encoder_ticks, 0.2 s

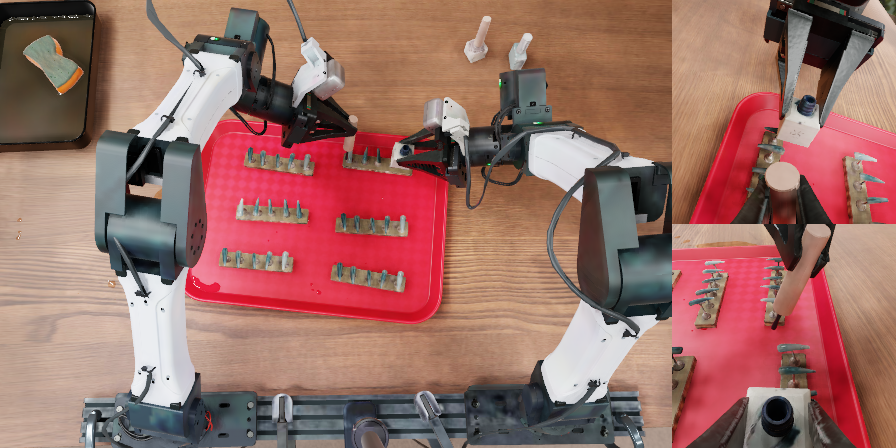R joints 4 114 61 -12 -64 -59, 373 -83 84, 14 91 -39, 98 -17 -5, 28. L joints -12 131 100 -55 65 64, 403 10 118, -16 -90 -41, -94 1 34, 13. Camera 20 34 891, 29 -1 -96, -3 -100 0
2092,3341,2741,1913,1315,1373,28,1914,3534,3190,1420,2787,2772,13

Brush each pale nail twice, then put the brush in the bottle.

2092,3341,2741,1913,1315,1373,0,1910,3546,3183,1425,2790,2784,0
